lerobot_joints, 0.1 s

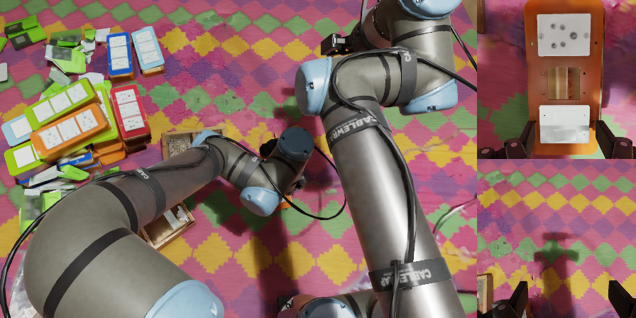R joints -80 -80 -100 -64 86 8, 548 -287 410, 47 0 -88, 2 -100 1, 88. L joints -124 -106 -116 -50 90 -48, 342 -163 58, 0 0 -100, 24 -97 0, 69. Camera 25 -36 974, 42 -2 -91, 1 -100 2
{"right_j1.pos": -80.0, "right_j2.pos": -80.0, "right_j3.pos": -99.6, "right_j4.pos": -63.8, "right_j5.pos": 86.0, "right_j6.pos": 7.9, "right_grip.pos": 100, "left_j1.pos": -124.2, "left_j2.pos": -106.3, "left_j3.pos": -115.9, "left_j4.pos": -49.6, "left_j5.pos": 89.9, "left_j6.pos": -47.9, "left_grip.pos": 79}

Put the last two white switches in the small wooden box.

{"right_j1.pos": -80.0, "right_j2.pos": -80.0, "right_j3.pos": -99.6, "right_j4.pos": -63.8, "right_j5.pos": 86.0, "right_j6.pos": 7.9, "right_grip.pos": 100, "left_j1.pos": -124.1, "left_j2.pos": -107.0, "left_j3.pos": -116.3, "left_j4.pos": -48.5, "left_j5.pos": 89.9, "left_j6.pos": -47.8, "left_grip.pos": 79}
